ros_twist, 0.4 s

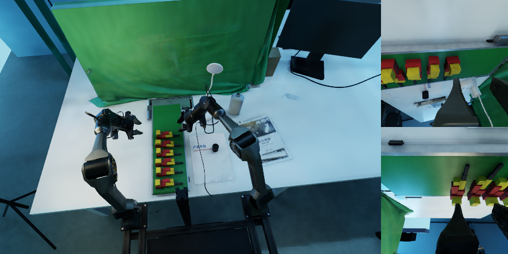R 396 40 140, -2 62 -78, -100 -3 0, 50. L 386 254 162, 24 -46 -86, 97 13 20, 49. Camera -173 15 1040, 53 -3 -85, -8 -100 -2

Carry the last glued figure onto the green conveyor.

right_twist: {linear: {x: 0.000, y: -0.001, z: 0.000}, angular: {x: 0.00, y: 0.00, z: 0.00}}
right_gripper: {position: 0.050}
left_twist: {linear: {x: -0.001, y: 0.002, z: 0.000}, angular: {x: 0.00, y: 0.00, z: 0.00}}
left_gripper: {position: 0.050}
